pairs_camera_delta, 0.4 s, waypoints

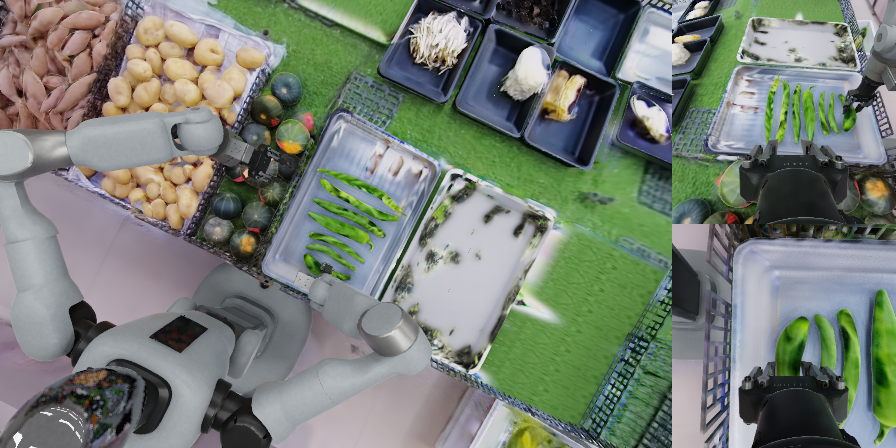R -47 159 1397, -7 -11 99, 41 -91 -7, 38. L -137 -136 1136, 54 20 82, -39 92 3, 39. Camera 1354, 0 -6 -100

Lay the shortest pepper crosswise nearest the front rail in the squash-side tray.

R: position x=+1 y=-4 z=+0 rotation rx=+0.5 ry=+0.1 rz=-0.1 grip=-38 | L: position x=+0 y=+0 z=+0 rotation rx=+0.1 ry=+0.0 rz=+0.0
